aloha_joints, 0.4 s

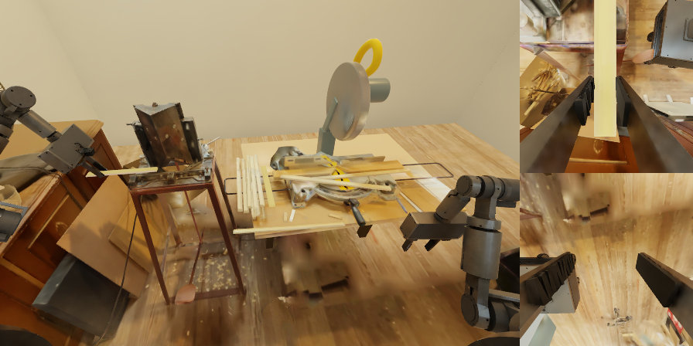R joints 120 -59 -71 -102 9 139 -9, 475 -544 42, 0 -3 -100, 1 -100 3, 71. L joints 14 38 -47 -61 -79 107 60, 680 590 194, 6 -42 -91, -99 -15 0, 23. Torso joints 0. Base. Camera 60 -3 747, 75 0 -66, 1 -100 0
[0.250, 0.664, -0.823, -1.061, -1.376, 1.860, 1.041, 0.24, 2.093, -1.035, -1.234, -1.784, 0.161, 2.424, -0.151, 0.74, 0.000, 0.000, 0.000, 0.000]

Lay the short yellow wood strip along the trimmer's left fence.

[0.223, 0.701, -0.794, -0.952, -1.350, 1.830, 1.110, 0.13, 2.110, -1.043, -1.297, -1.794, 0.202, 2.432, -0.228, 0.27, 0.000, 0.000, 0.000, 0.000]
